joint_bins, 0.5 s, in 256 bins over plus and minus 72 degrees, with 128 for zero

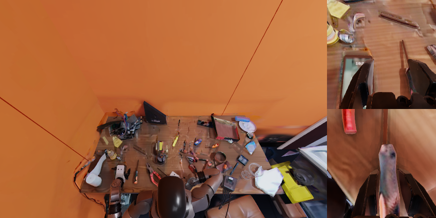R joints -59 -52 92 -44 95 30 -56, 137 -33 19, 27 37 -89, 83 -56 1, 25. L joints 36 46 51 -34 -52 51 -22, 189 317 105, 78 -6 -63, -8 -100 0, 46. Camera -65 17 1072, 65 4 -76, 3 -100 -3

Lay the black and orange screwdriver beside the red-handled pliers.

128 128 128 128 129 128 128 131 128 128 128 128 128 128 128 144
